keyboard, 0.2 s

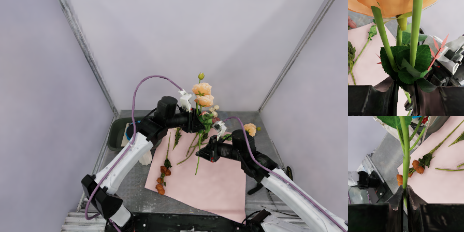R 95 609 296, -83 36 44, 56 58 59, 3. L 106 519 376, 88 31 35, 47 -51 -72, 15. Camera 884, -2 77 64, 100 2 0

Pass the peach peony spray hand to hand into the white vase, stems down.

R> f1 x3 L> x15
